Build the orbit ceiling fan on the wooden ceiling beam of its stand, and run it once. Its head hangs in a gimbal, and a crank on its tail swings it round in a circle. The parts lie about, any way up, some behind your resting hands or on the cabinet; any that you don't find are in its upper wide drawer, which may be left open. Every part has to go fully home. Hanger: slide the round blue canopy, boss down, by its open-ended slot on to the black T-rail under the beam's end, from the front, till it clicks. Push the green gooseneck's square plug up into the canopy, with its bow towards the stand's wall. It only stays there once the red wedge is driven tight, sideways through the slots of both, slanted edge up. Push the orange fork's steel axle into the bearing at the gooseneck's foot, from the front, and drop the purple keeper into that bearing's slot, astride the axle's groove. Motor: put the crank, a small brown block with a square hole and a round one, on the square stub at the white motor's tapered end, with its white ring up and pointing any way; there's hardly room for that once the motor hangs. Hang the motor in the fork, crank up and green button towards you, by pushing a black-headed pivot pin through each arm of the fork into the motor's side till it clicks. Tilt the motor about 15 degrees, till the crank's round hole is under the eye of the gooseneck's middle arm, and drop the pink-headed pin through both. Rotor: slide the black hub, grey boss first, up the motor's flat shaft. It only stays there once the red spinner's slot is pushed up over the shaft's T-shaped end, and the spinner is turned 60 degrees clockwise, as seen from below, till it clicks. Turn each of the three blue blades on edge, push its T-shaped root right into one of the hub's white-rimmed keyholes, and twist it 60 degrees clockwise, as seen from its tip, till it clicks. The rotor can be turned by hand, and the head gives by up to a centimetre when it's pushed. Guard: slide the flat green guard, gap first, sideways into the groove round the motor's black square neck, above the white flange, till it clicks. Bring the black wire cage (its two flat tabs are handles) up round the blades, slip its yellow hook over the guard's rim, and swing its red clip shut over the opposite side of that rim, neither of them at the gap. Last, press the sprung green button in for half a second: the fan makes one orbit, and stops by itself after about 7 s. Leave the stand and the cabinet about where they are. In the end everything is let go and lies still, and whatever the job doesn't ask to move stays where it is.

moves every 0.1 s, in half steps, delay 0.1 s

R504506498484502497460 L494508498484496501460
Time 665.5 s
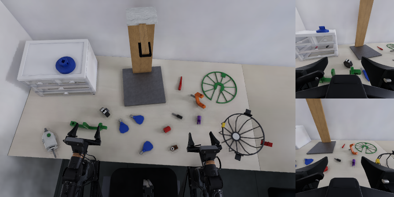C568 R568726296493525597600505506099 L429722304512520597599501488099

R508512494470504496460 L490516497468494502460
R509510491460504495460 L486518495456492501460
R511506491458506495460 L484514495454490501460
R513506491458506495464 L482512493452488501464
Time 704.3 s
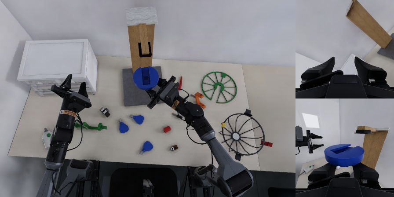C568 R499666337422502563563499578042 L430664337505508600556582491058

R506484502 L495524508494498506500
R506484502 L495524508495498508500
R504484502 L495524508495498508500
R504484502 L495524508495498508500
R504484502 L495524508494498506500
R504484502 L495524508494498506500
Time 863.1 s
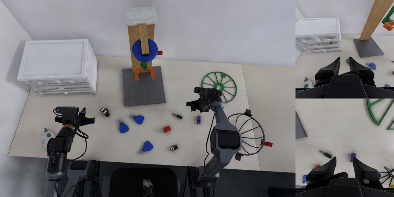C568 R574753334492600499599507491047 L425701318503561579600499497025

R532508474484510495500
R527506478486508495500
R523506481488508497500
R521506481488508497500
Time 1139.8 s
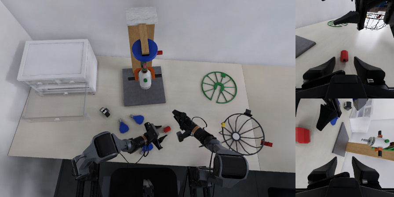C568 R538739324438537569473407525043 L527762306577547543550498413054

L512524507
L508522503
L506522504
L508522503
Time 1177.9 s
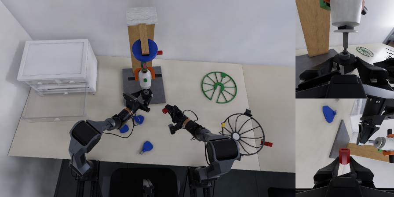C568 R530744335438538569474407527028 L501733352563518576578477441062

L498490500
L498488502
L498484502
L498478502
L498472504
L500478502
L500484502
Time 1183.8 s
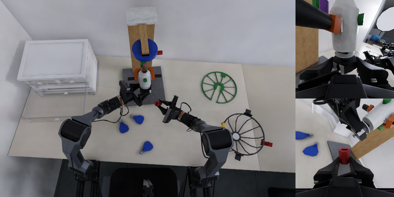C568 R517740342423526559539447575028 L500721355585511551552473419062

R467492516466500534490
R467492516466500534490
R469492516466498532490
R469492514466498532490
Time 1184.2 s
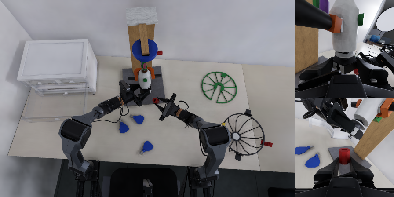C568 R513739344420523556549471582028 L500721355585511551552473419062

R467492512466498532490
R467494512464496532490
R467494512466496530490
R467494512468496528490
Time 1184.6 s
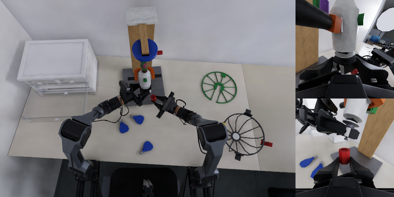C568 R509739346417520553553494585028 L500721355585511552552473419062

R465496512471496524490
R463496512477496519490
R463496514483496515490
R465496512491496509490
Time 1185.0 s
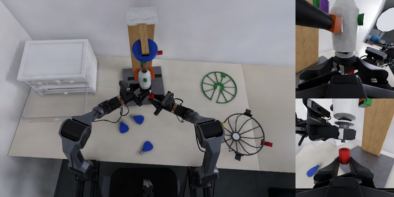C568 R504739349415517549552517584028 L500721355585511552552473419062

R471498512494496506490
R475500512
R479502513
R479502513
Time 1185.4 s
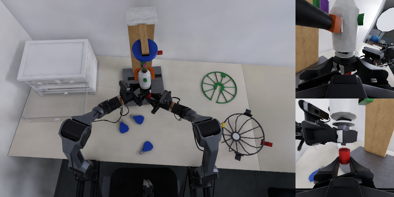C568 R501738350413515547550521584028 L500721355585511552552473419062

R479504513
R481504513
R487504511
R493502508
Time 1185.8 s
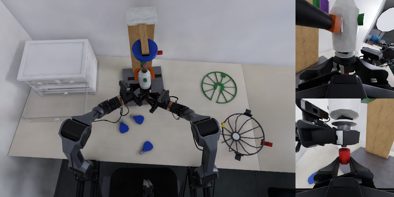C568 R499738351413515547549521585028 L500721355585511552552473419062

R494502506
R494502506
R494502506
R494502506
R494502506
R496502504
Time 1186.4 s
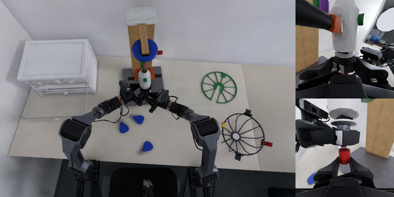C568 R498738352413515547550521584028 L500721355585511552552473419062

R498500502
R498500502
hold
R502496498498498502490
R504492494496496502490
R504492494
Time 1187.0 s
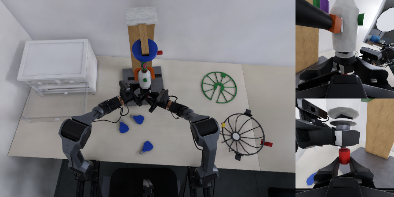C568 R498739352413516547550521584028 L500721355585510552552473419062

R502492494
R504490498
R504488500
R504488500
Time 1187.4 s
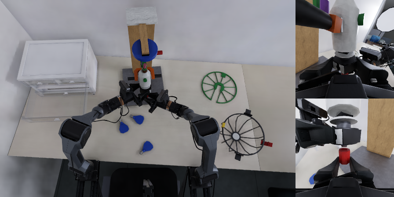C568 R498739351413517546548524584028 L500721355585510552552473419062

R504490500
R504488500
R504488500
R504488500
R504488500
R504488500
R504490500
R504494500
R502496500
hold
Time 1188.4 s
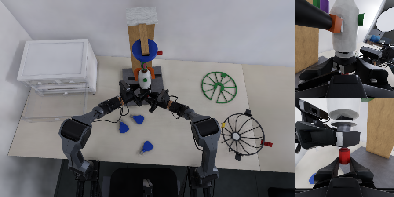C568 R498738351413516546548523585028 L500721355585510552552473419062

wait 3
R498494500
R498490502
R498486504
R498484504
R498482506
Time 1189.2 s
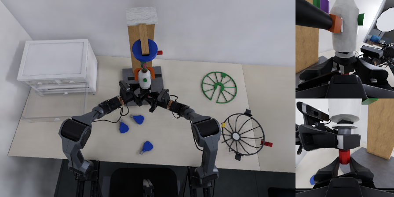C568 R498736351412515545548523585028 L500721355585510552552473419062

R499478508
R499480508
R500486506
R500490504
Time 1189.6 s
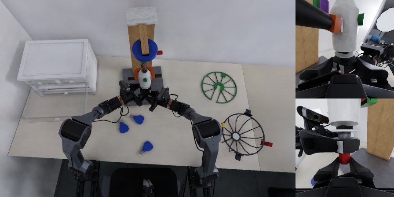C568 R498735351412516545548524585028 L500721355585510552552473419062

R500490504
R498490506
R498490506
R498490504
R500490504
R498490504
R498490506
R498490504
R500490506
R498490504
R498488506
R498484506
R498482506504500502490
R498480506506500504490
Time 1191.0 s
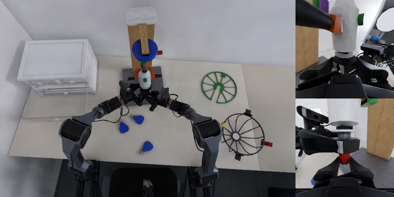C568 R498735351412517545548524585028 L500721355585510552552473419062

R498480506506500504490
R498480506506500504490
R498480506506500504490
R498480506506500504490
R498480506506500504490
R498482506
R498488504
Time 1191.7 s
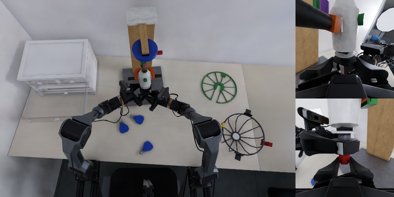C568 R498734352412516545547523585028 L500721355585510552552473419062

R498488504
R498488504
R498488504
R498488504
R498488502
R498488502
R498490502
R498488502
R498488502
R498490502
R500492502500490504490 L498500500502514496490
R500494500500480504490 L496500502502528494490
R500494496499472508490 L498500500501538490490
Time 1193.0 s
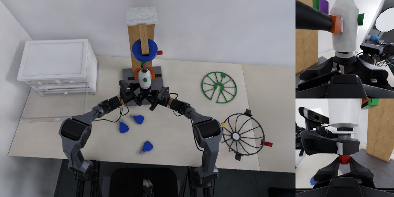C568 R498734353410516542544522587028 L500720356588508547547473416062

R498494492497468510490 L498500496501542490490
R498494492499478508490 L498500494500530492490
R498494492498488506490 L498500494498516496490
R498496494498494504490 L498500494498506496490
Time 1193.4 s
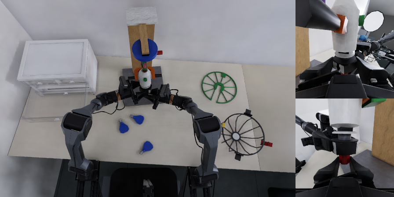C568 R498733352406513530533524591028 L500720356595505532532472409062

R498496498
R498496498
R500496498
R500496498
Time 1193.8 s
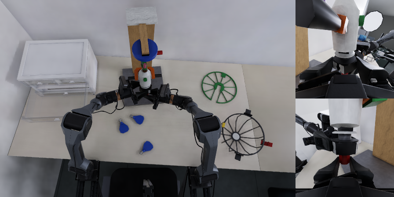C568 R498733352405513529531524592028 L500720356595504531531472409062

R500496498
R498496498
R498496498
R500496498
R500496498
R500496500
R500498500 L500498498500500500527
